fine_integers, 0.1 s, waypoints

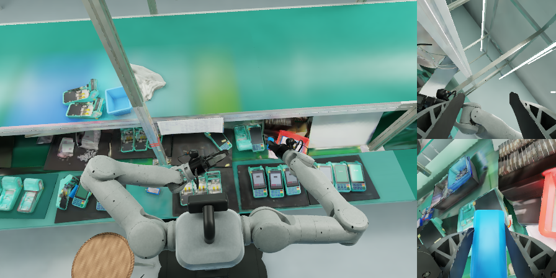R 479 -358 135, 78 29 -56, -10 -83 -56, 36. L 330 -92 361, 30 -91 29, -58 7 82, 58. Camera -132 -7 1327, 48 -2 -88, -7 -100 -2
47906,-35814,13453,-23709,4591,-10941,3605,32963,-9228,36094,13064,-1526,7471,5765

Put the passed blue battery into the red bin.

50254,-47494,9348,-28536,6647,-11602,2209,32982,-9211,36106,13098,-1579,7451,5808
